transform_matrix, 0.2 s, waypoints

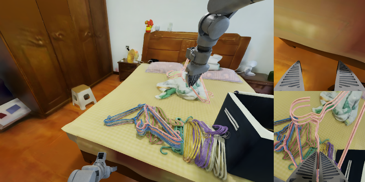R 640 -294 445, 35 -13 -93, 15 -97 19, 4. L 433 229 -101, 50 -1 -86, -1 -100 0, 119. Base. Camera 43 26 748, 86 0 -50, 1 -100 1
right matrix: 0.926 0.153 0.346 0.640 0.208 -0.970 -0.128 -0.294 0.316 0.191 -0.929 0.445; gripper: 0.004
left matrix: 0.864 -0.006 0.503 0.433 -0.003 -1.000 -0.007 0.229 0.503 0.004 -0.864 -0.101; gripper: 0.119
base: 0.000 0.000 0.000

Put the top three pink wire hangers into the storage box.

right matrix: 0.910 0.004 0.416 0.670 0.079 -0.984 -0.163 -0.354 0.408 0.181 -0.895 0.481; gripper: 0.000
